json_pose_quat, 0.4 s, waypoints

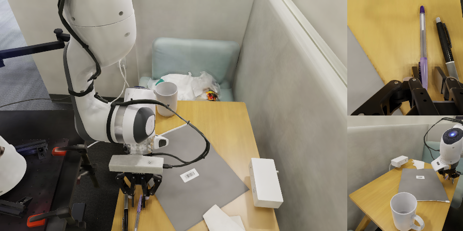R 357 -45 15, -8 -52 -85, -99 13 1, 28. Camera 435 -380 713, 5 70 -71, 100 -8 0
{"arm": {"position": [0.357, -0.045, 0.015], "rotation": [0.210, 0.634, -0.722, 0.179], "gripper": 0.028}}

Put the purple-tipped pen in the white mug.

{"arm": {"position": [0.359, -0.046, 0.014], "rotation": [0.205, 0.639, -0.719, 0.180], "gripper": 0.000}}
